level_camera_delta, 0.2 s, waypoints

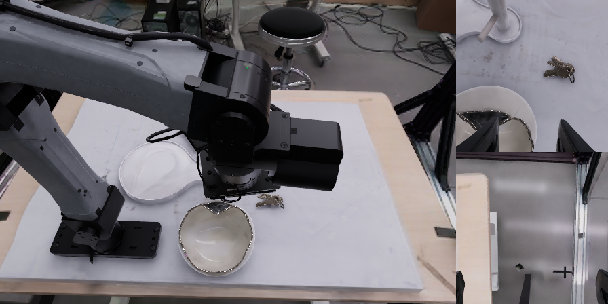R 624 245 479, 2 88 47, 100 1 -5, 98. L 24 394 266, 8 91 42, 99 -12 8, 45. Camera 563, 1 77 63, 100 -1 0

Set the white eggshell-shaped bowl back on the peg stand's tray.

R500500500 L518515449477512489499
